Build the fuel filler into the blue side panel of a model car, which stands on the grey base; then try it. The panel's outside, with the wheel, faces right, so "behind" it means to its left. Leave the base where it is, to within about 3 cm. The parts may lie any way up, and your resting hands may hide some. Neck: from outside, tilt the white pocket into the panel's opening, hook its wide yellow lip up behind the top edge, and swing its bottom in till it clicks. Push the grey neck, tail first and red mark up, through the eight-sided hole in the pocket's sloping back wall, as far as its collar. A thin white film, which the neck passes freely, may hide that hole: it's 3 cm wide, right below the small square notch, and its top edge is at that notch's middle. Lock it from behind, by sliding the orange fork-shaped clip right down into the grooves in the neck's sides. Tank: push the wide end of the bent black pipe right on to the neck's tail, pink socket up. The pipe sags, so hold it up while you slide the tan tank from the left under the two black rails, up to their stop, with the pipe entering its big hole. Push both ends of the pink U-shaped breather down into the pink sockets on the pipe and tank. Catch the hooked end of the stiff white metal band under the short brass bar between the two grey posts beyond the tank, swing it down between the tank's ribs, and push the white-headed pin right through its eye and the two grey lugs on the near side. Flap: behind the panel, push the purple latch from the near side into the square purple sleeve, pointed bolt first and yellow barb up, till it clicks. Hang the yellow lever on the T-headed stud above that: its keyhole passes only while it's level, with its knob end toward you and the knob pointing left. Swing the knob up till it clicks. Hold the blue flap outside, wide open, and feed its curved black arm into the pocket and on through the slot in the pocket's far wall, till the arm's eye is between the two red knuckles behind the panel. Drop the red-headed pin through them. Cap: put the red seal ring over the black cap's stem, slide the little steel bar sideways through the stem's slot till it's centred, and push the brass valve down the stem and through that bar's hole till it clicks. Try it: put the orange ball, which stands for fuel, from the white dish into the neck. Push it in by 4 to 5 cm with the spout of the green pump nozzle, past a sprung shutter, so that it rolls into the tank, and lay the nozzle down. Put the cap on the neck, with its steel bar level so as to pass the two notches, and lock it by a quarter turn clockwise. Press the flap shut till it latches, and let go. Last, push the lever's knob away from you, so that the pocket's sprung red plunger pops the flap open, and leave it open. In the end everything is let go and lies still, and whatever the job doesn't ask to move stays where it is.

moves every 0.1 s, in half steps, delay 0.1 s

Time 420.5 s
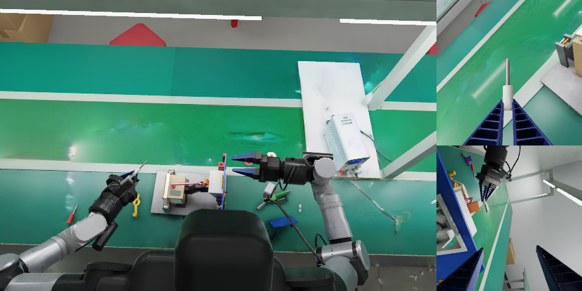C566 R514740339401511506490402520069e591728266 L426779346536544582565552444013e378700247

L498498477508516509490e504510463
L495496474509518510490
L504492466516526515490
L507494461515530516490
L509496459514530515490
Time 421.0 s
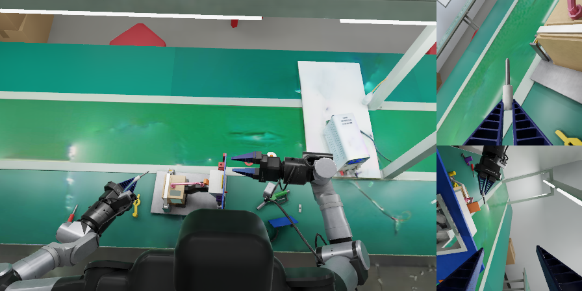C566 R514740339401511506490402520069e591728266 L427777337549539578545565439013e377698243

L506494462516530515490
L507502461516528515490
L506508462516528515490
L507514461516530515490
L504518463515530516490
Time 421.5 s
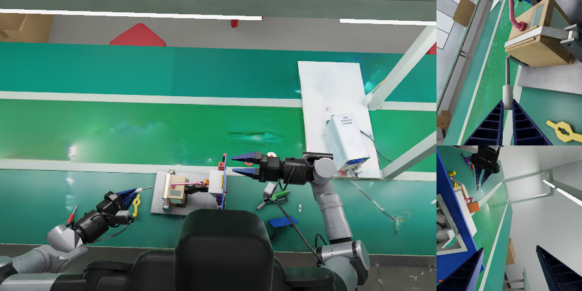C566 R514740339401511506490402520069e591728266 L430778326565535568518579442013e376695246

L506522465516528515490
L507522466516528515490
L505516479508516509490
L506516495504506504490
L512520495504504502490
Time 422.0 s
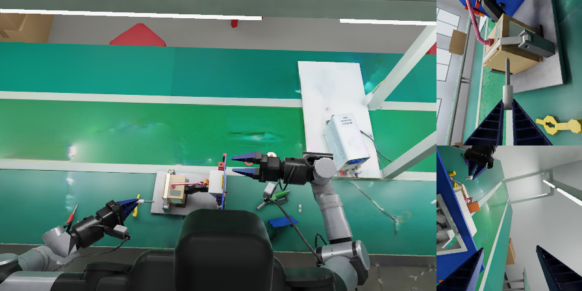C566 R514740339401511506490402520069e591728266 L432783319573535558499586449013e377698248

L512520495501504501490
L509518498
L507514499501502501490
L506512497
L504510499501502501490
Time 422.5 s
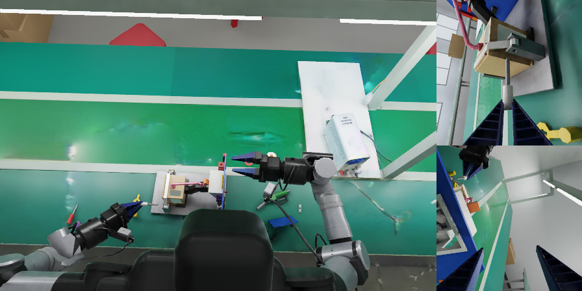C566 R514740339401511506490402520069e591728266 L434787318574536557498586449013e378701248

L506508500
L506508500503502500490
L506508497
L504506499
hold
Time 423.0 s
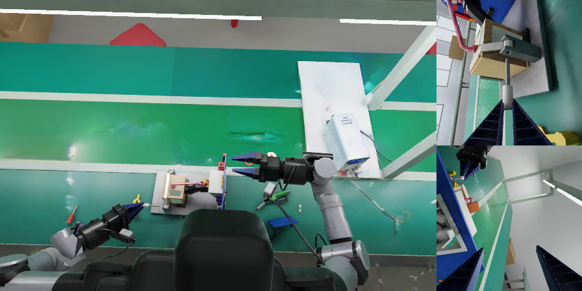C566 R514740339401511506490402520069e591728266 L435788318574535557497587450013e379703248

hold
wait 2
L504502502
L508502500
L508502500
L510500499
